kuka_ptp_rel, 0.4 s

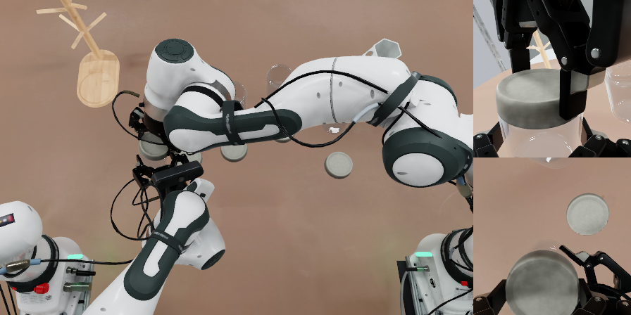R joints 48 51 27 -68 -7 129 94, 282 241 161, -15 29 -94, -45 -87 -20, 83. L joints 24 -57 -116 -146 20 130 -114, 280 257 118, 84 49 -22, 41 -85 -33, 84. Camera -91 17 1042, 36 1 -93, -1 -100 -1

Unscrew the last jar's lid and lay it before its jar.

R: PTP_REL {A1 -2.83, A2 1.33, A3 4.53, A4 0.34, A5 -3.83, A6 -1.09, A7 -37.02}
R: GRIP(42.4)
L: PTP_REL {A1 0.10, A2 0.01, A3 -0.04, A4 0.26, A5 -0.19, A6 -0.08, A7 0.09}
L: GRIP(43.9)
